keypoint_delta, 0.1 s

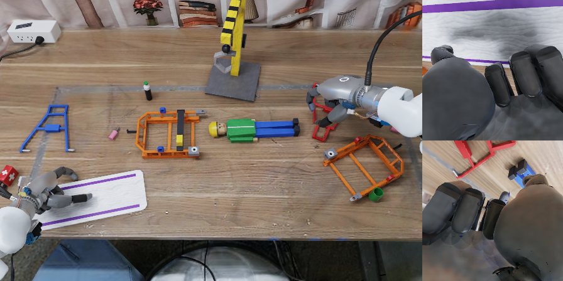R 268 768 538, -15 99 0, 17 2 -99, 30, tips -35 -149 227, -31 -187 228, -10 -145 132, 11 -149 125, 27 -153 115. L -338 862 373, 51 84 19, -65 23 72, 71, tips -38 126 238, -37 208 238, -4 146 139, 19 148 135, 33 153 123. Camera 879, 0 86 52, 100 0 0

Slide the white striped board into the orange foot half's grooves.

R533502490506501504512501496 L503502485498502503504499497t500500500i500500500
